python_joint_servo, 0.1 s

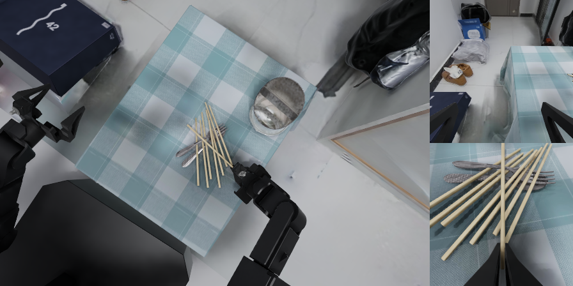R joints -49 31 41 -42 -6 75 -2, 522 -227 16, 14 72 -68, 98 -20 -1, 6. L joints 3 -6 1 120 6 1 -55, 441 220 176, 93 -2 -37, -2 -100 0, 99. Camera 486 -180 936, 8 5 -100, 53 -85 0
right.servo_j([-0.863, 0.536, 0.715, -0.728, -0.099, 1.316, -0.034])
right.gripper.move(0.006)
left.servo_j([0.053, -0.099, 0.016, 2.103, 0.108, 0.026, -0.956])
left.gripper.move(0.099)

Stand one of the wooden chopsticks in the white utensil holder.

right.servo_j([-0.862, 0.549, 0.693, -0.749, -0.174, 1.329, 0.043])
right.gripper.move(0.000)
